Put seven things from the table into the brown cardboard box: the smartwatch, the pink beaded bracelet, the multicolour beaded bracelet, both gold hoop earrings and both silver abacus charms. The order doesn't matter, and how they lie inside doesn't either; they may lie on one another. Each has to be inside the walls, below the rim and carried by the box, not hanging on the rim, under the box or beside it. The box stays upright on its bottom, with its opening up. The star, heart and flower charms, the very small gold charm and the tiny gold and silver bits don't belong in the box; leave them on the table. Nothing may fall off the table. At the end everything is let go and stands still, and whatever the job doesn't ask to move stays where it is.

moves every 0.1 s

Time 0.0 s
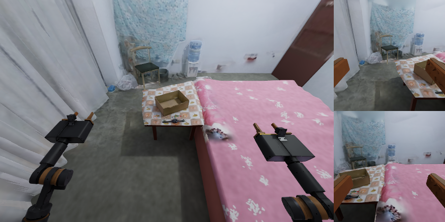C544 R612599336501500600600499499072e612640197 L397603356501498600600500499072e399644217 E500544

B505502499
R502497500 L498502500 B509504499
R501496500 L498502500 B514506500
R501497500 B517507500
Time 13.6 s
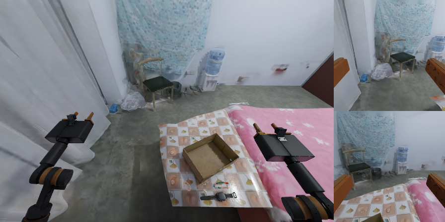C544 R610599333502500600600499498072e609639195 L395602354501498600600500499072e396643216 E500544

B519508500
B519508500
B518508500
B518508500
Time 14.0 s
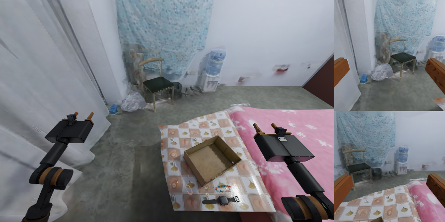C544 R609599337501500600600499499072e608640198 L394602357501498600600500499072e395644219 E500544

B518508500
B518508500
B518508500
B518508500
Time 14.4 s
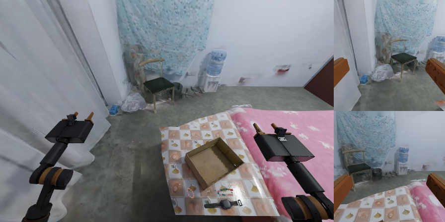C544 R607603329502500600600499498072e605643191 L392606350501498600600500499072e392647212 E500544

B518508500
B514506500
B509504500
B505503500
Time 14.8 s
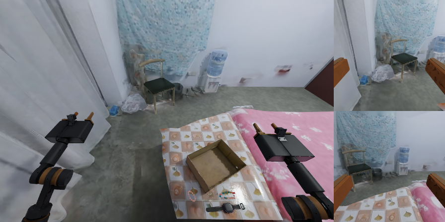C544 R609596335501500600600499499072e608637197 L394600355501498600600500499072e395641217 E500544

hold
hold
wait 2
R496503500499499501500e502499499
R487510499496497502500e509498500
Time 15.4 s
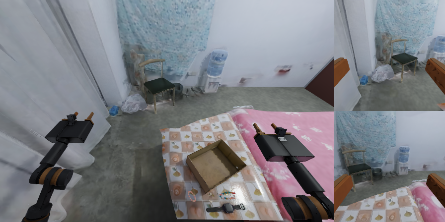C544 R608601333502501600600500498072e608641195 L394604355502498600600500498072e394645217 E500544

R476519497491494504500e518497500
R465529494486492505500e525495501
R458539487482491506500e532493502
R455551477479492506500e536490501
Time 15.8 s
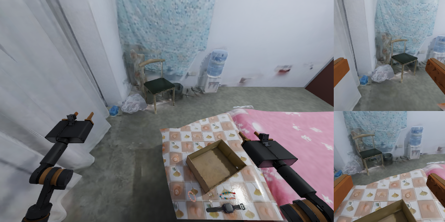C544 R593616329490524597599510508072e619638195 L394604355502498600600500498072e394645217 E500544

R456561465475493504500e539487500
R462569452472493501500e540485502
R472572441470495499500e540482502
R485571431470498496500e538481503
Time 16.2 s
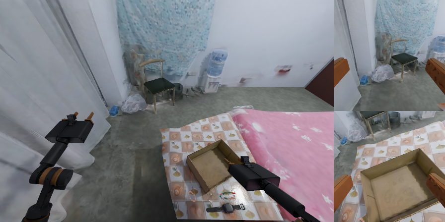C544 R579645307483561577598516509072e635632196 L394604355502498600600500498072e394645217 E500544

R497565425472500493500e535480502
R509557424474502491500e532481502
R517546430477502490500e527482502
R519534440482502491500e522484502
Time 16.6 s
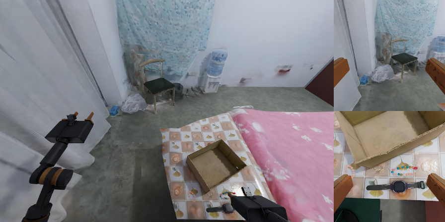C544 R583668277495586551600506501072e647625196 L394604355502498600600500498072e394645217 E500544

R517522455487502492500e516488501
R512512473492501495500e509493501
R504504490e504496499
R501501498
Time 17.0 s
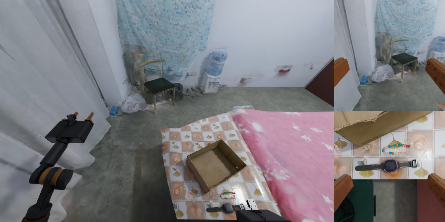C544 R586672266500591541600500499072e650622197 L394604355502498600600500498072e394645217 E500544

hold
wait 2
R492502504500502501500
R483504507499504502500
R466508515496509504460
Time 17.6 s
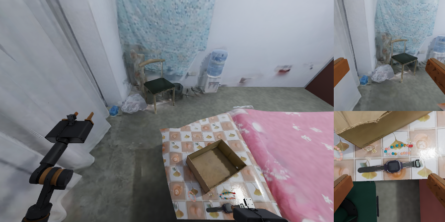C544 R582674268501592539600501494068e643627199 L394604355502498600600500498072e394645217 E500544

R454511521494513506460
R443511526493517508461
R441512527492521508473
R440515527491523508484
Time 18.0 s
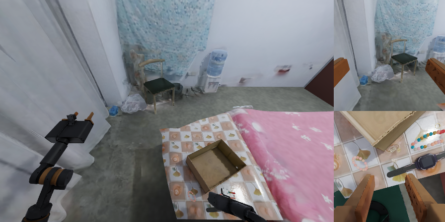C544 R560680278501596528594509466027e614641212 L394604355502498600600500498072e394645217 E500544

R441519526490523507500
R444526525490524506500
R448532523490525505500
R454539519490524504500
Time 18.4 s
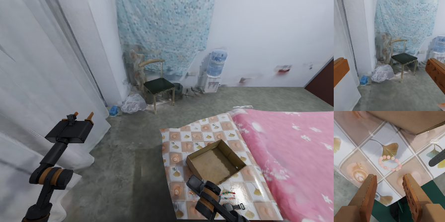C544 R538693288501599513574508433025e587642223 L394604355502498600600500498072e394645217 E500544

R457544518490522503500
R463545516491519501500
R467543515493516501500
R477531510495511500500
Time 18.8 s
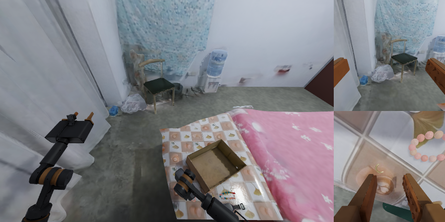C544 R523711294501600502553501415025e572638233 L394604355502498600600500498072e394645217 E500544

R485520506497506500500
R492509503
R499502501
hold
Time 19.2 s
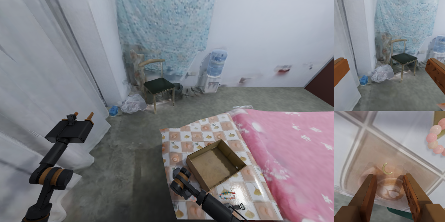C544 R520715295501600500550500413025e569636236 L394604355502498600600500498072e394645217 E500544

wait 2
R500501500
R501503500
R501502501
R502502501
R502503501
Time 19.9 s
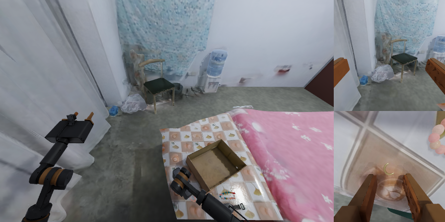C544 R520715296500600500550500413025e569636236 L394604355502498600600500498072e394645217 E500544

R501502500
R501502501
R501503501
R501502501
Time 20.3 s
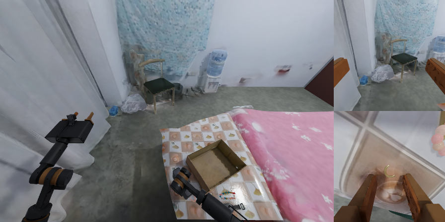C544 R520716296500600500550500413025e569636236 L394604355502498600600500498072e394645217 E500544

R501502500
R501503500
R500503500
R500502500
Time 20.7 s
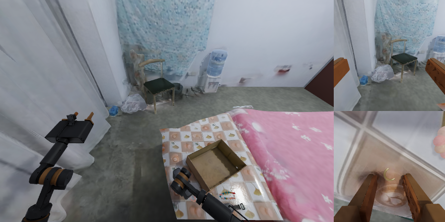C544 R521717296500600500550500413025e569636236 L394604355502498600600500498072e394645217 E500544

R500502500
R500502500
R500502500
R500502500
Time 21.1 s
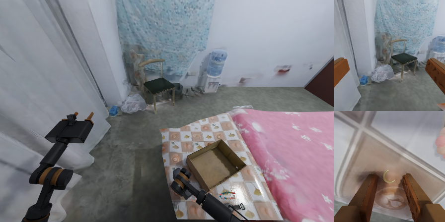C544 R521718296500600500550500413025e569636236 L394604355502498600600500498072e394645217 E500544

R500502500
R500502500
R500502500
hold
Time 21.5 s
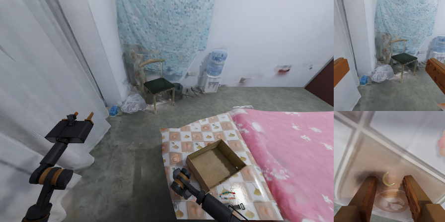C544 R521719296500600500550500413025e569636237 L394604355502498600600500498072e394645217 E500544

R500502500
R500502500
R501502500
R500500500
R500500500
R501500500
R501499499
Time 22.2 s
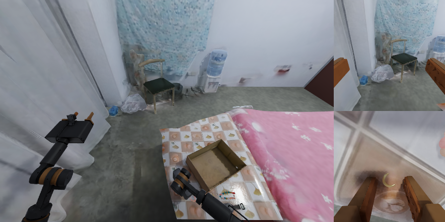C544 R521719296500600500550500413025e569636237 L394604355502498600600500498072e394645217 E500544

R500499500
hold
R500501500
R501502499
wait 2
R500500500500500500495
R500501500500500500495
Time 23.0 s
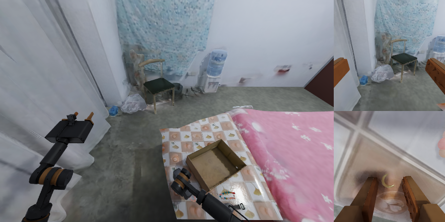C544 R521719296500600500550500413021e569636237 L394604355502498600600500498072e394645217 E500544

R500500500500500500495
R499500500500500500495
R499500500500500500495
R500500500500500500495
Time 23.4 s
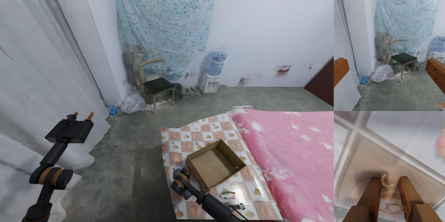C544 R521719296500600499550499413015e569636237 L394604355502498600600500498072e394645217 E500544

R500500500500500500495
R500499500500500500495
R500500500500500500495
R500500500500500500495
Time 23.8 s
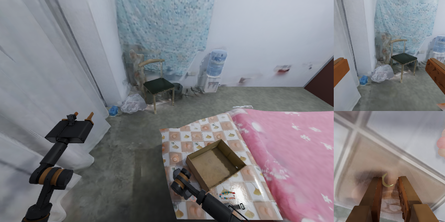C544 R521719296500600499550500413013e569636237 L394604355502498600600500498072e394645217 E500544

R500496500500500500509
R500492500
R500485501
R500479501
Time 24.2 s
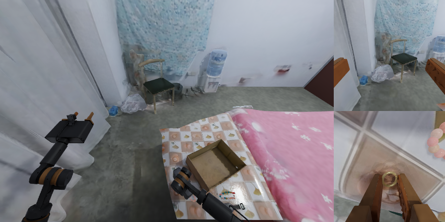C544 R521714296500600499550499413014e569636236 L394604355502498600600500498072e394645217 E500544

R499481500
R499485500
R500492500
R500498500
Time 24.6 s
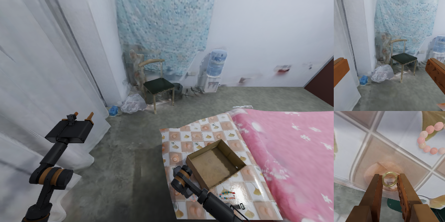C544 R521709296500600500550500413014e569637236 L394604355502498600600500498072e394645217 E500544

hold
hold
R505490503
R510481506
R520465513
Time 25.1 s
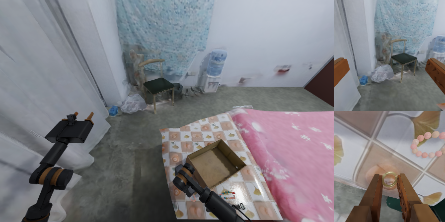C544 R525704297500600499550499413014e571637237 L394604355502498600600500498072e394645217 E500544

R529452519
R539453526
R547459530
R554477535
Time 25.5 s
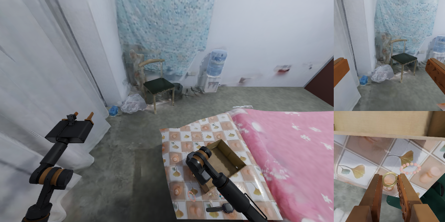C544 R542686308500600499550499413014e579637244 L394604355502498600600500498072e394645217 E500544

R558493537
R550520530
R540542524
R525556512
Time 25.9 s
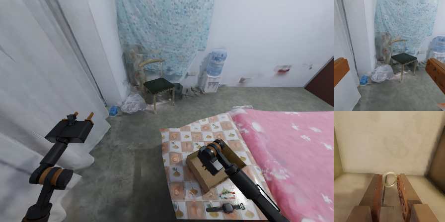C544 R561697320500600500550500413014e590637249 L394604355502498600600500498072e394645217 E500544

R512561505
R504548500
R502532498
R501515499500500500514
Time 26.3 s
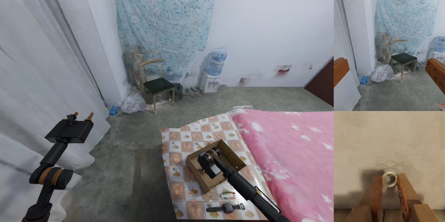C544 R563715320500600500549500413017e592637249 L394604355502498600600500498072e394645217 E500544

R500504500500500500514
R500501500500500500508
hold
hold
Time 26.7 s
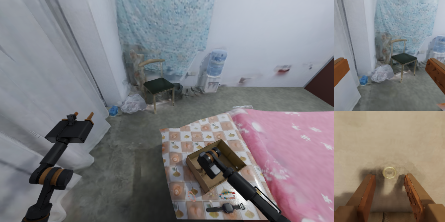C544 R563715320500600500549500413027e592637249 L394604355502498600600500498072e394645217 E500544

hold
R500489501
R502477501
R502457499500499500540
R501441497500499500540
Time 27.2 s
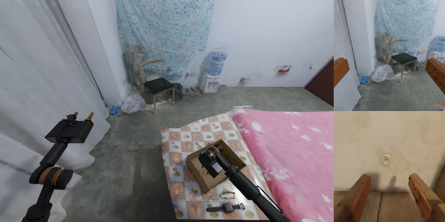C544 R563702319501600499550499414042e592637248 L394604355502498600600500498072e394645217 E500544

R488443484501499501536
R476452470501499501525
R464475456500499500513
R457494448
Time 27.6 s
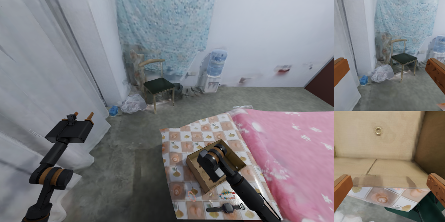C544 R553686306501600500551500414073e587639242 L394604355502498600600500498072e394645217 E500544

R458519447
R462536452500499501500
R473551463
R483559474499499500500
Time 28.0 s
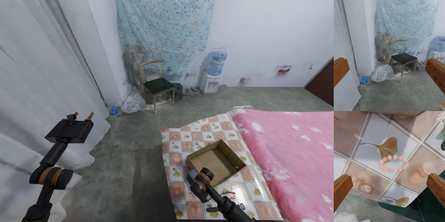C544 R538702289499600500552501414073e582641226 L394604355502498600600500498072e394645217 E500544

R492547484
R496532490
R499515496
R501504499
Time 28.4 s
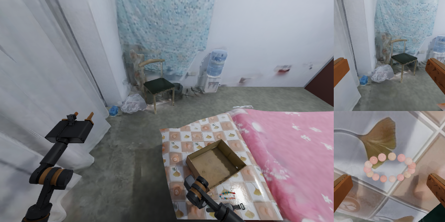C544 R536713285499600500552500415073e582642223 L394604355502498600600500498072e394645217 E500544

hold
hold
R500503500500499500500
R500506499500498500500
R501509499500497499500
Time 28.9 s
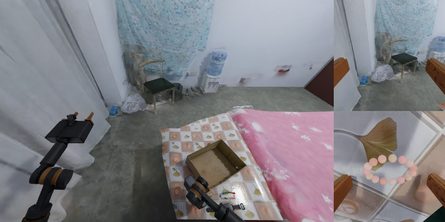C544 R537714286500600500553500415073e583642223 L394604355502498600600500498072e394645217 E500544

R501512500500497499500
R500510500
R500508499500498500500
R500504500500499500495
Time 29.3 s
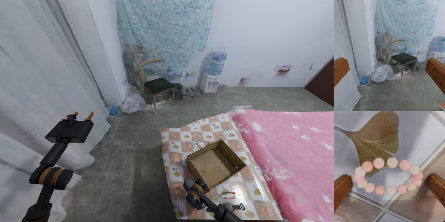C544 R537719285500600500556500417071e583642224 L394604355502498600600500498072e394645217 E500544

R501501500499500500495
R500500500500500500495
R500500500500500500495
R500500500500500500495
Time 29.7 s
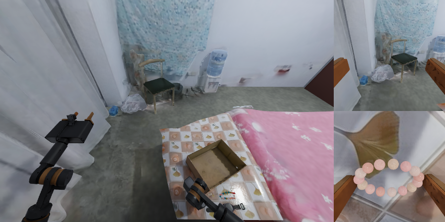C544 R537719285500600499556499417063e583642224 L394604355502498600600500498072e394645217 E500544

R500500500500500500495
R500500499500500500495
R500500500500500500495
R500500500500500500495
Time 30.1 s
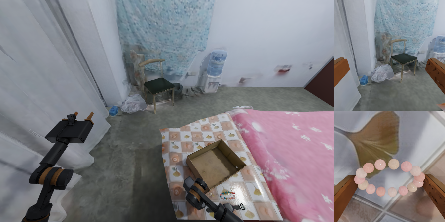C544 R537719285500600499556499417062e583642224 L394604355502498600600500498072e394645217 E500544

R500496500500500500507
R500492500
R500485501
R500479500
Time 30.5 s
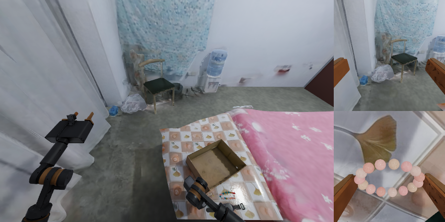C544 R537714285501600499556499417062e583642224 L394604355502498600600500498072e394645217 E500544

R500481500
R499484501
R499492500
hold
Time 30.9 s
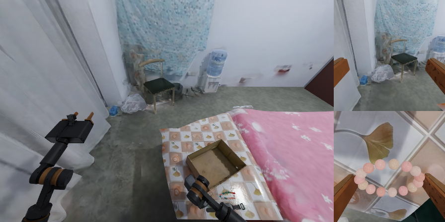C544 R537709285501600499556499417062e583642224 L394604355502498600600500498072e394645217 E500544

hold
hold
R501489501500502500500
R501478501500505500500
R505460507500510500500
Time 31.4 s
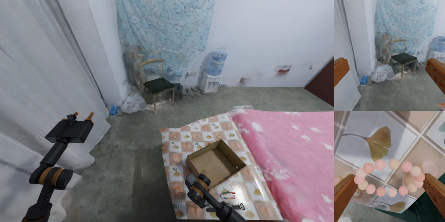C544 R538703285501600499552498414062e582642225 L394604355502498600600500498072e394645217 E500544

R510447514500515501500
R522454531501519501500
R534465543501521500500
R542481550501524500500
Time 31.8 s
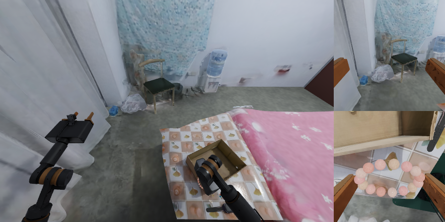C544 R547686296501600499529499404062e580640232 L394604355502498600600500498072e394645217 E500544

R544494553501525501500
R546503553500525500500
R546506553500525500500
R539525545500524500500
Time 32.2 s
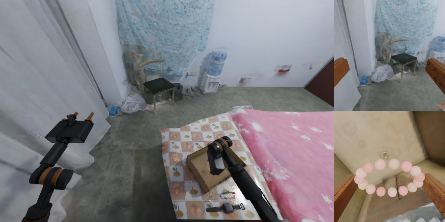C544 R567688321500600500487500401062e585637248 L394604355502498600600500498072e394645217 E500544

R533542537500523500500
R521555519499520500500
R510559509499517499500
R503546500499511499500
